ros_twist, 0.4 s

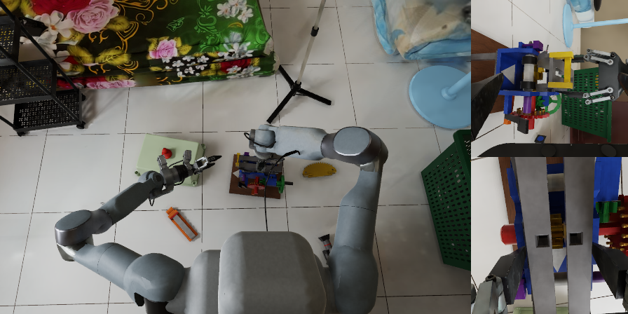R 470 -59 208, 0 1 -100, -99 12 0, 64. L 474 121 256, 41 -86 -30, 1 -33 95, 100. Camera 59 51 1515, 32 0 -95, 0 -100 0

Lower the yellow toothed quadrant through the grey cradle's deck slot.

right_twist: {linear: {x: 0.000, y: -0.001, z: 0.000}, angular: {x: -0.01, y: 0.00, z: 0.00}}
right_gripper: {position: 0.065}
left_twist: {linear: {x: 0.000, y: 0.000, z: 0.000}, angular: {x: 0.00, y: 0.00, z: 0.00}}
left_gripper: {position: 0.101}
